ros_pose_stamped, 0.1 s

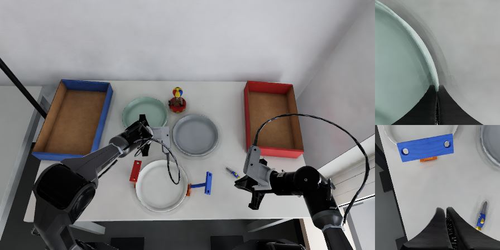R 187 -180 143, 15 57 -81, 94 -33 -6, 6. L 397 134 40, 45 6 -89, -89 -10 -45, 4. Camera -3 1 850, 48 -3 -87, 1 -100 3
right_pose: {position: {x: 0.1867, y: -0.1796, z: 0.1427}, orientation: {x: -0.782, y: -0.542, z: -0.233, w: 0.201}}
right_gripper: {position: 0.0061}
left_pose: {position: {x: 0.3966, y: 0.1338, z: 0.0403}, orientation: {x: -0.725, y: 0.649, z: -0.152, w: 0.175}}
left_gripper: {position: 0.0041}

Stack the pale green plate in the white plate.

right_pose: {position: {x: 0.1869, y: -0.1797, z: 0.1428}, orientation: {x: -0.782, y: -0.542, z: -0.233, w: 0.201}}
right_gripper: {position: 0.0065}
left_pose: {position: {x: 0.3917, y: 0.1319, z: 0.0940}, orientation: {x: -0.723, y: 0.650, z: -0.157, w: 0.174}}
left_gripper: {position: 0.0000}
